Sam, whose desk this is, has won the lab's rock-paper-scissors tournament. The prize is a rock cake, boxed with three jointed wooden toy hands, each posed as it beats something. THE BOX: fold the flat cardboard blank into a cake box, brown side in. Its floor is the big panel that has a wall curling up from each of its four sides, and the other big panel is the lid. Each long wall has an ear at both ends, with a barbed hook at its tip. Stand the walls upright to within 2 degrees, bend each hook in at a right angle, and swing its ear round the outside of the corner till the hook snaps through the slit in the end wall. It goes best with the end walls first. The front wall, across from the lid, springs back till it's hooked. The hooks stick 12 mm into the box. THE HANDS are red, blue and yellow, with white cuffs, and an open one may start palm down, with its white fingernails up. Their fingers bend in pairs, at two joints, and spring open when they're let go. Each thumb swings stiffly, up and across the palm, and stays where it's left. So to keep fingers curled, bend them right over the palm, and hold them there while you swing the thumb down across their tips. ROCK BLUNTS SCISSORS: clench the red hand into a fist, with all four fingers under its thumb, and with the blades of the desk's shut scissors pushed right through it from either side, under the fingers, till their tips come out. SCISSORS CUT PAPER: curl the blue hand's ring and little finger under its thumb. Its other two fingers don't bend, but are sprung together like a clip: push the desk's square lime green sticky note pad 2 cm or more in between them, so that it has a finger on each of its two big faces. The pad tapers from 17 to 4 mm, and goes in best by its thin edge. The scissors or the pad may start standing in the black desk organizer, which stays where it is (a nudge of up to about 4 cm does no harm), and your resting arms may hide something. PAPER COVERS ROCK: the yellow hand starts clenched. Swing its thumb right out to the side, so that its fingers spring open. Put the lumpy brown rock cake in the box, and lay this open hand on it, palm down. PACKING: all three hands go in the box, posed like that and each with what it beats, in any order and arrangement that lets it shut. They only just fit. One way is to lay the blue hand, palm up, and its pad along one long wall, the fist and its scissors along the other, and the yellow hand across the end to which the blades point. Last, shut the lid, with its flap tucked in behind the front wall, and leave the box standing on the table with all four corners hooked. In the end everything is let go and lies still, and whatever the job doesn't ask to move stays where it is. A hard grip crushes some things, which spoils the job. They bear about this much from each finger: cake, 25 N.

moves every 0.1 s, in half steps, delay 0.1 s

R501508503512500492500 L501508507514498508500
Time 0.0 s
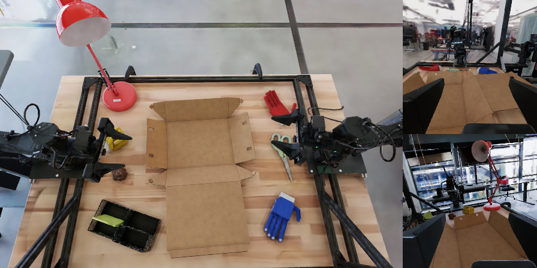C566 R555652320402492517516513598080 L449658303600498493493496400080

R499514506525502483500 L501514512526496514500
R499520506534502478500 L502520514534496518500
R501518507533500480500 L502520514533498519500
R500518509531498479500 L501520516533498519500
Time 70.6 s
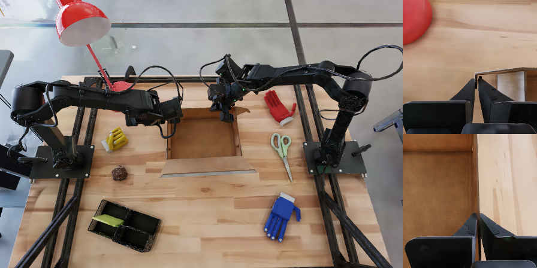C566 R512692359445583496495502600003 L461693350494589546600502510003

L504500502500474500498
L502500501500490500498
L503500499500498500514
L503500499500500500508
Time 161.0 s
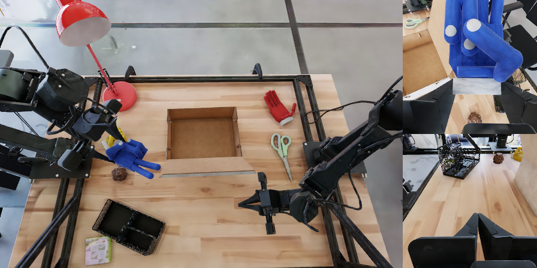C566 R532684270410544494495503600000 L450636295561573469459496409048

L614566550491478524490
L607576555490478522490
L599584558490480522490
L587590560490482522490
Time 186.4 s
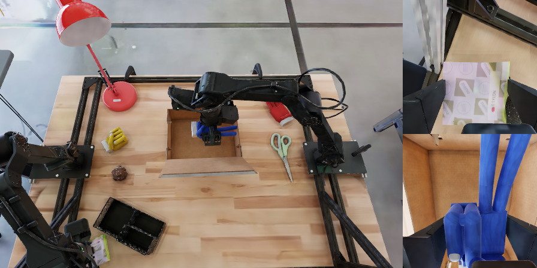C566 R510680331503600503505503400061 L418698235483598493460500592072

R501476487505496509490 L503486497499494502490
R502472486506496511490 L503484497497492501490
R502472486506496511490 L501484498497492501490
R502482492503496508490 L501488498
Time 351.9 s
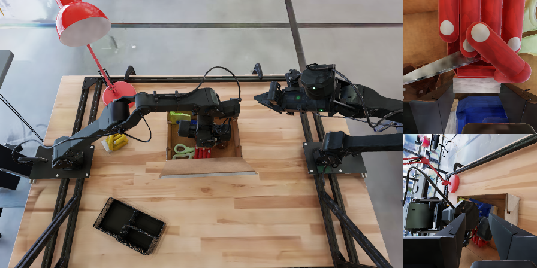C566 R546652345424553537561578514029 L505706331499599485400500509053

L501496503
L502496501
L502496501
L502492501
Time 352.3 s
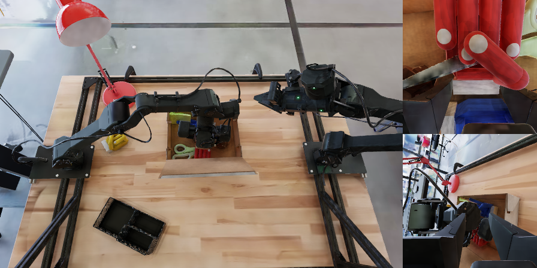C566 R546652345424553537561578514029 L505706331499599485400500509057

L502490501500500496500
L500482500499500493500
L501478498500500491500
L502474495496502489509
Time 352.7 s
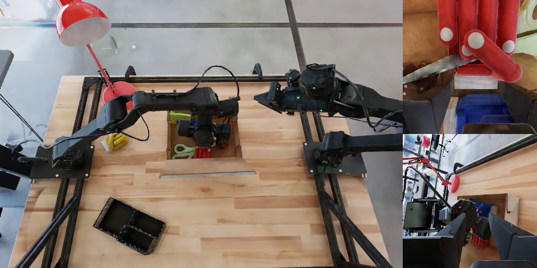C566 R546652345424553537561578514029 L505704332501599486400502509057

L502472492492502490509
L502482492494500493507
L500494496
hold
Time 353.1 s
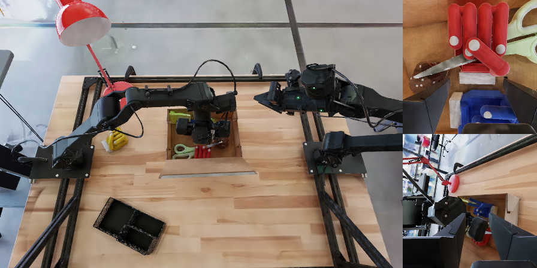C566 R546652345424553537561578514029 L505699331508598483401509509066

hold
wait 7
L501504498499506502505
L502504495499510502505
L501504494499518502506
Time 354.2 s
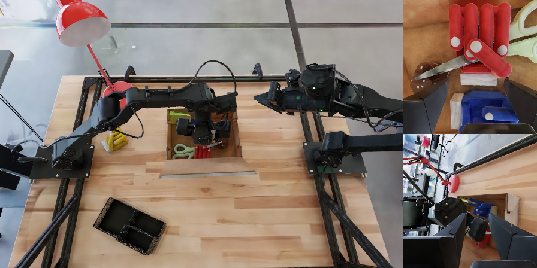C566 R546652345424553537561578514029 L506700331507598483401509511069

L502504492500522500500
L501502494501526498500
L502502492499524497500
L501502494501524498500
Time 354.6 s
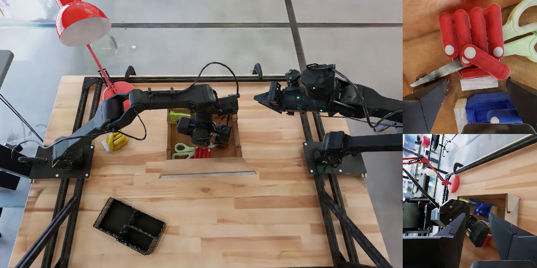C566 R546652345424553537561578514029 L506700330505598481404509526073

L501500494501522498500
L499500493502520496500
L498500495502518496500
L499500493503516499500
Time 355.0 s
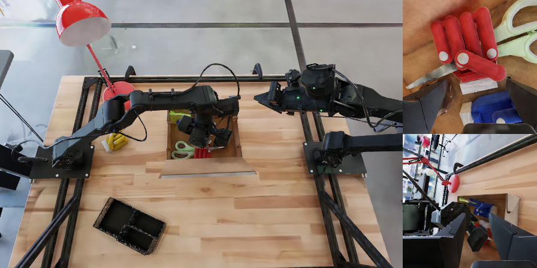C566 R546652345424553537561578514029 L506700328503598481409511539073

L500500496503514499500
L501500494501508498500
hold
L501498498
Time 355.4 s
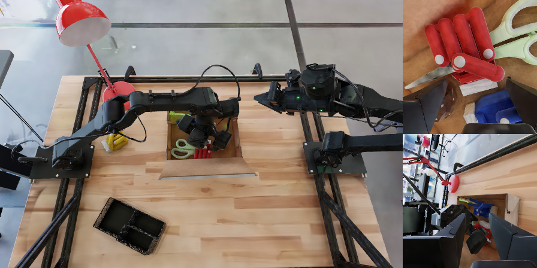C566 R546652345424553537561578514029 L506700328503598483412511546073

L500496500498496499500
L501488503498492499500
L502484505497486497500
L500474504498484495500
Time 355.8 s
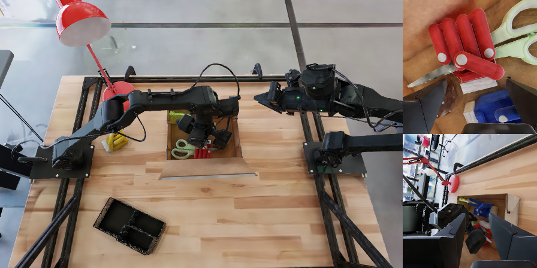C566 R546652345424553537561578514029 L506700328504598482411512544073

L497472503496486494500
L499482502498492495500
L500494500
hold
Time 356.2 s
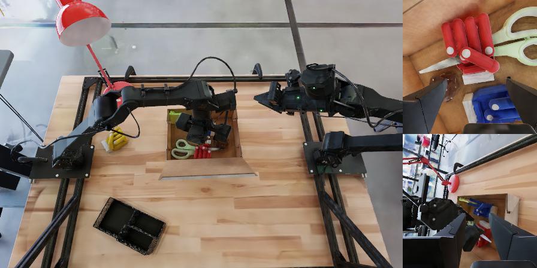C566 R546652345424553537561578514029 L506695329510598481408516536073

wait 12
L499498502
L495496502499494502500
L489490504501488503500
L482484505501482503500
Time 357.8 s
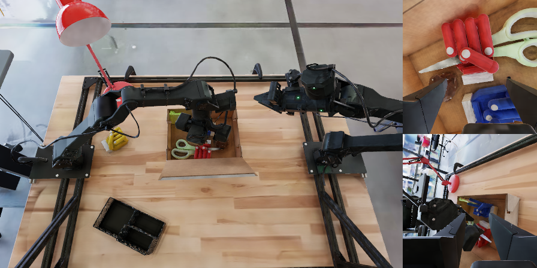C566 R546652345424553537561578514029 L505694329509598481407515533073

L476480509500478504500
L471476511500474504500
L466472511500468504500
L457472511499464506500
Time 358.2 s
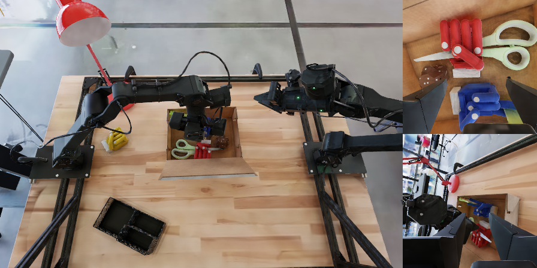C566 R546652345424553537561578514029 L500690331509598483402512517073

L453470511499460506500
L448468513499454506500
L442468511499452506500
L437470508499450506500
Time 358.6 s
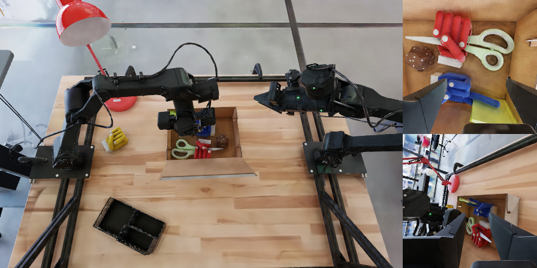C566 R546652345424553537561578514029 L490684333510599486401508488073

L430474508499446506500
L427476506499444506500
L423480504499442506500
L420482503499440506500
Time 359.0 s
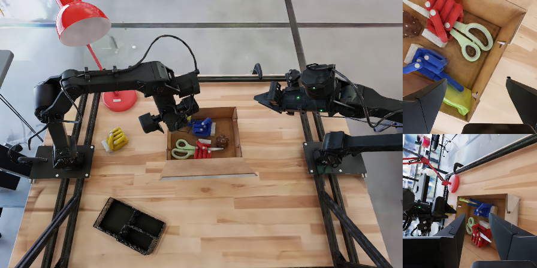C566 R546652345424553537561578514029 L476678334510599490412504453073

L416488501499440506500
L415492499500440504500
L414498496498440504500
L415504494498438504500
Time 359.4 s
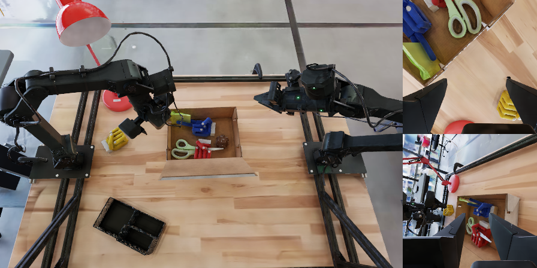C566 R546652345424553537561578514029 L459675333509599495439501421073

L418508491498438504500
L419514489498440504500
L421518490501442503500
L424522489501444503500
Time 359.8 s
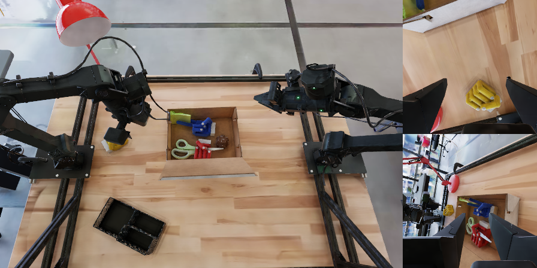C566 R546652345424553537561578514029 L443677331509600498477500403073

L429524487500444500500
L433528487500446500500
L440530488500450500500
L446530488500452500500
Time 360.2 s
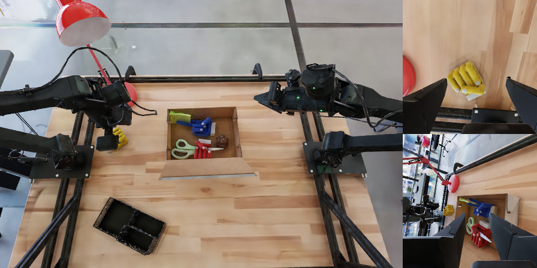C566 R546652345424553537561578514029 L429682328508600502515501401073

L450530488500456500500
L454530490500460500500
L460530491500466500500
L467526491500470500500
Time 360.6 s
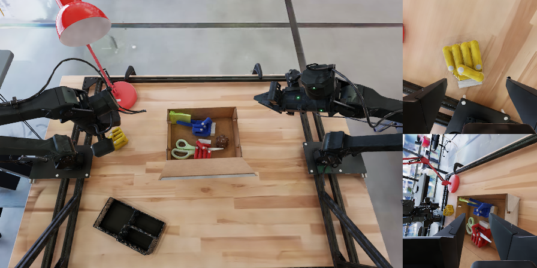C566 R546652345424553537561578514029 L419687326507600505544501410073

L473522492501474498500
L478518494501478498500
L484514497500486500500
L492508498500492500500
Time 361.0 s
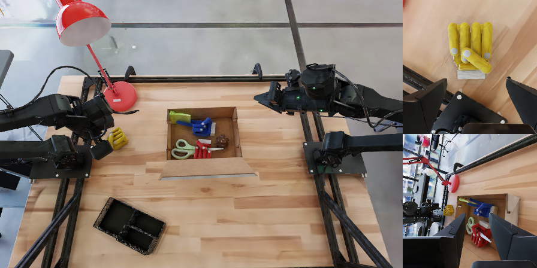C566 R546652345424553537561578514029 L414692324506600506558501419073

L496504500
L500500500
hold
hold
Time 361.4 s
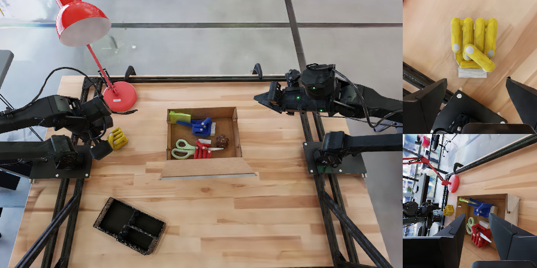C566 R546652345424553537561578514029 L413692324506600506560501420073

hold
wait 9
L496524500505500494496
L491544500510502487500
L489546499510502487500
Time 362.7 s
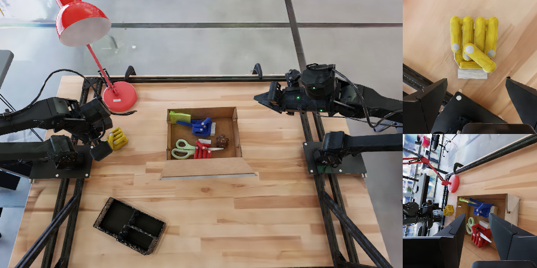C566 R546652345424553537561578514029 L413695324509599508560501420071

L494536499506500492500
L497530501502500495500
L499528502
L501522503502500496500
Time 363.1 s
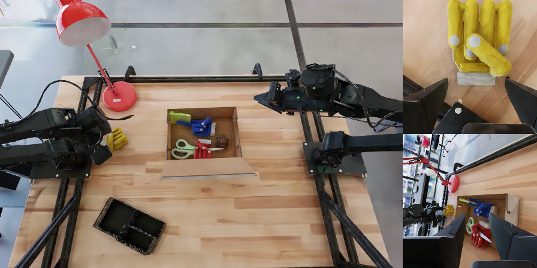C566 R546652345424553537561578514029 L412702324515598513560501420070

L500514500
L500512500
L502510501
L502510501
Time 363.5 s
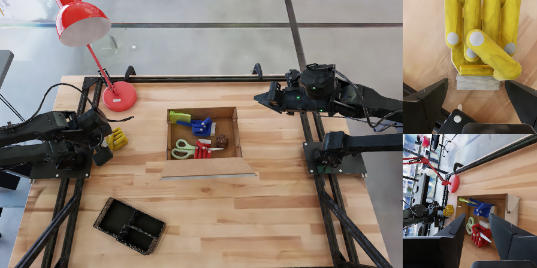C566 R546652345424553537561578514029 L412705324517598514560501420070

L502510501
L502512501
L502512501
L500506500500500500460
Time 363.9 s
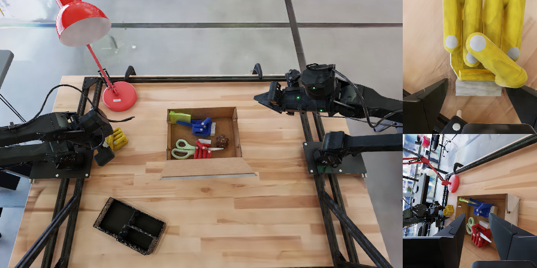C566 R546652345424553537561578514029 L413707325517597514560501420070

L498502499500500500460
L500500500500500500460
L500502500500500500460
L498502499500500500460
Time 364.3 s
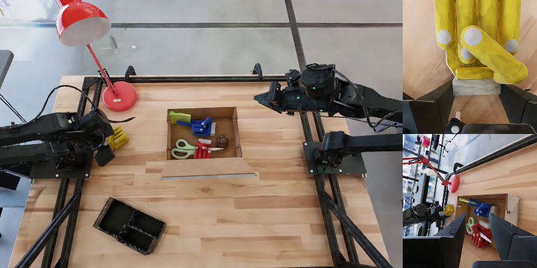C566 R546652345424553537561578514029 L413707325518597514560501420049

L498502499500500500460
hold
hold
hold
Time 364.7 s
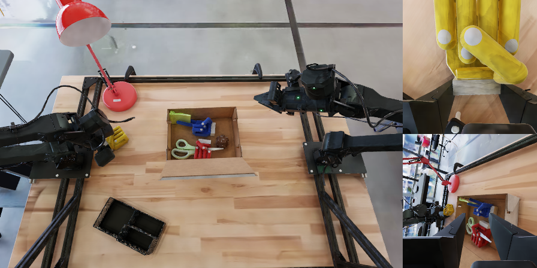C566 R546652345424553537561578514029 L413707325518597514560500420049

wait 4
L506482505
L516464509
L539436525503496493490
L559420534504492486490
L573418538506488477490
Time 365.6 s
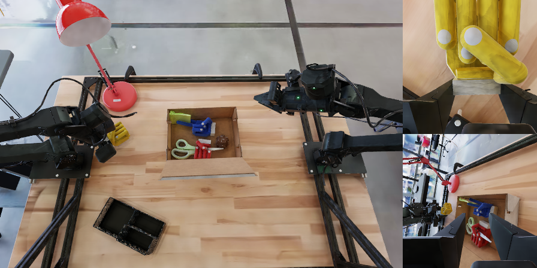C566 R546652345424553537561578514029 L417700327518597514560500420049

L579426538507486470490
L579436534505484465490
L578440531503482464490
L573444527503484464490
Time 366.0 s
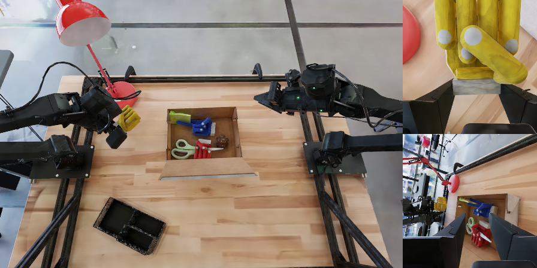C566 R546652345424553537561578514029 L432686335535591521568491427049

L572444526503484464490
L569446523500486462490
L569446518498486462490
L567444517497486463490
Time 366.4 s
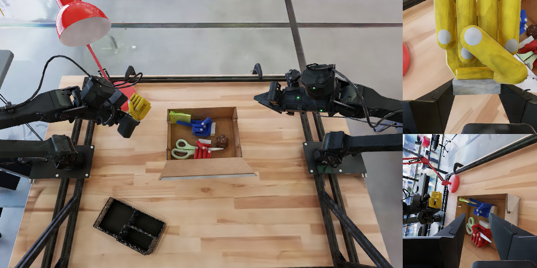C566 R546652345424553537561578514029 L446677339554580526571474434049

L566444515497488463490
L562444513495490463490
L559444510491490461490
L557444504491492463490
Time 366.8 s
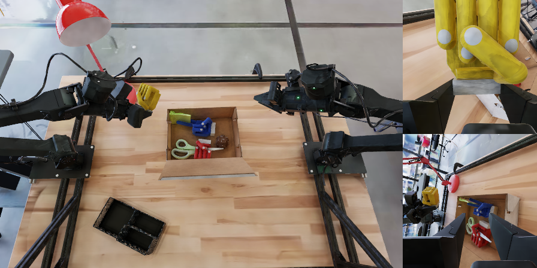C566 R546652345424553537561578514029 L459667342569566529568455442049

L557444504489492462490
L554446503488494464490
L553446500486496463490
L550446496486498463490
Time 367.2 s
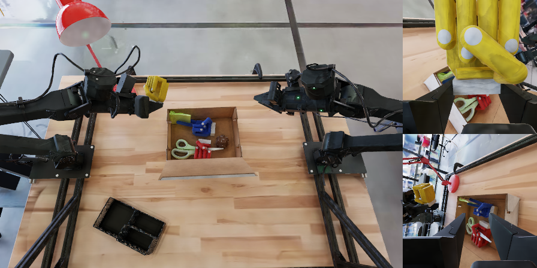C566 R546652345424553537561578514029 L470657343582549529557435450049

L548448496486498463490
L545452492484500464490
L544452491481500465490
L541456488480504467490
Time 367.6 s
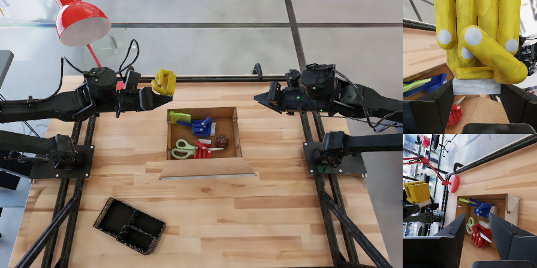C566 R546652345424553537561578514029 L479648342592531526539418458049

L537456486480504467490
L536460484480506467490
L535464481477508468490
L533470480477510469490
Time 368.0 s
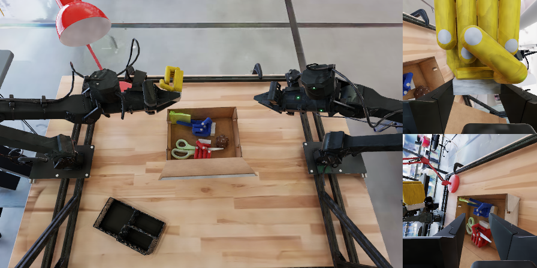C566 R546652345424553537561578514029 L487641339597513520519406471049

L529474480478510472490
L517484486486506483490
L515486487487506485490
L517486488485508484490
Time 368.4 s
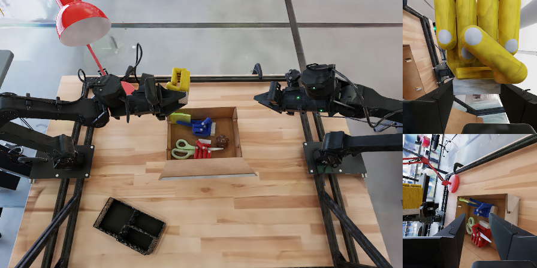C566 R546652345424553537561578514029 L492638336599500514502401483049

L517488486483508484490
L509490491492506490490
L508494493493506492490
L508494493493506492490
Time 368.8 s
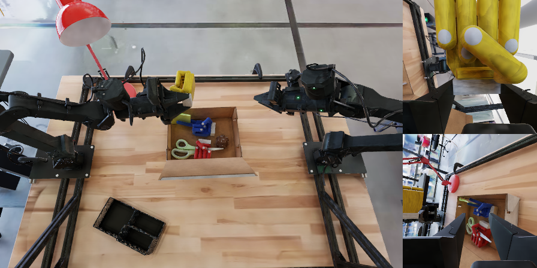C566 R546652345424553537561578514029 L495637334599493510494401492049

L509494491492506490490
L507494490493504492490
L506496492493504492490
L508492493493504492490
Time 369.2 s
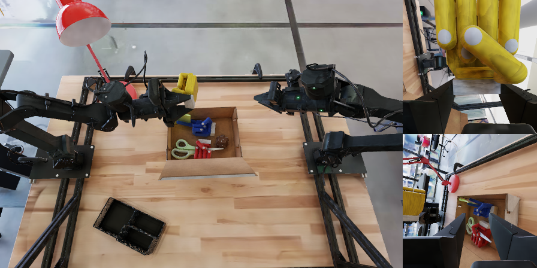C566 R546652345424553537561578514029 L496637332599489508489401498049

L506492496494504493490
L503492497
L501494498
L501494498
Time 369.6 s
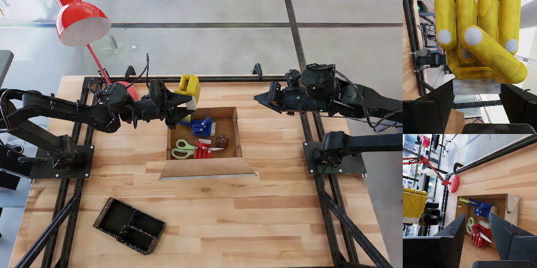C566 R546652345424553537561578514029 L497637332599486506486401502049

L500494500
L500494500
L500494500
L500496500
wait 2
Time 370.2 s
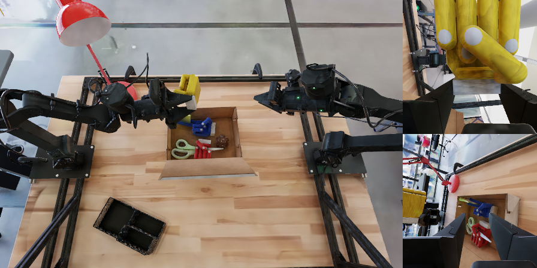C566 R546652345424553537561578514029 L497636331599486506486401502049

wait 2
R490496502499500502500
R466484502494500513500
R436466501487496525500
R411452503482492534500
R397444504480490539500
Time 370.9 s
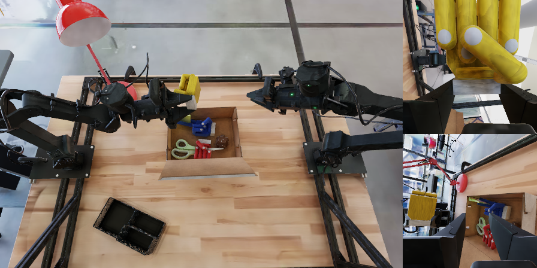C566 R537648346418547533552585510029 L497636332599486506486401502049

R394444502479488541500
R401450501478486538500
R412458499481486533500
R435470499484488526500
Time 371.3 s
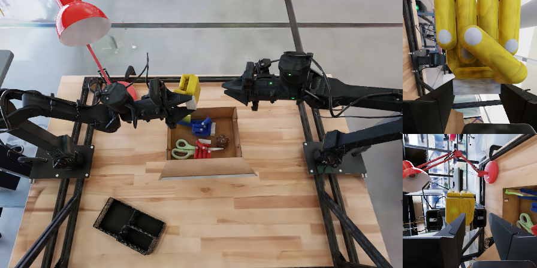C566 R519639346407529522530595501029 L497636332599486506486401502049

R461482500491492516500
R485492500497496507500
R496498500
hold
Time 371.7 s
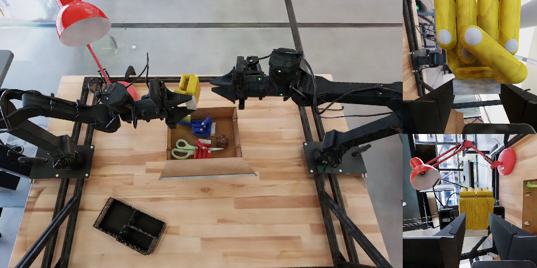C566 R509635346403519514518598495029 L497636332599486506486401502049

hold
hold
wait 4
R496502498500502500540
R491506496499502502540
